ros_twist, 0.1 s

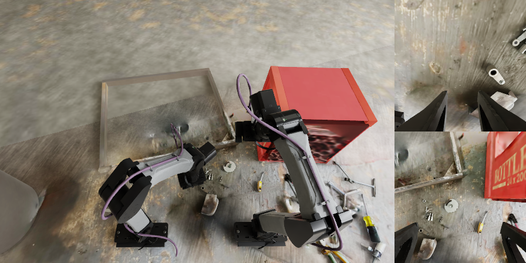R 277 -177 309, 47 -1 -88, 0 -100 1, 90. L 174 40 83, -3 2 -100, 27 -96 -3, 33. Camera -135 32 929, 56 -2 -83, -1 -100 2

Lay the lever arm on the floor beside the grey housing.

right_twist: {linear: {x: 0.000, y: 0.000, z: 0.000}, angular: {x: 0.00, y: 0.00, z: 0.00}}
right_gripper: {position: 0.090}
left_twist: {linear: {x: 0.008, y: -0.079, z: -0.104}, angular: {x: -0.02, y: 0.00, z: 0.16}}
left_gripper: {position: 0.032}
